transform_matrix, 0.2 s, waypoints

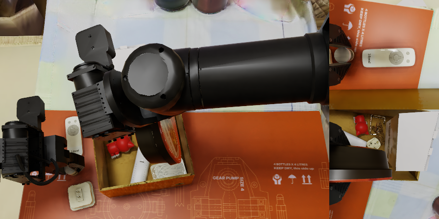R 385 41 212, 23 -19 -95, 25 -93 25, 57. L 316 250 40, 1 -5 -100, 16 -99 5, 30. Camera 152 -5 851, 36 3 -93, 2 -100 -3
right matrix: 0.939 0.252 0.233 0.385 0.299 -0.934 -0.195 0.041 0.169 0.253 -0.953 0.212; gripper: 0.057
left matrix: 0.987 0.161 0.011 0.316 0.161 -0.986 -0.049 0.250 0.003 0.050 -0.999 0.040; gripper: 0.030

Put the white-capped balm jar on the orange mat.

right matrix: 0.930 0.278 0.240 0.385 0.326 -0.926 -0.190 0.041 0.170 0.255 -0.952 0.132; gripper: 0.016
left matrix: 0.987 0.162 0.007 0.316 0.162 -0.986 -0.049 0.250 -0.001 0.049 -0.999 0.034; gripper: 0.000
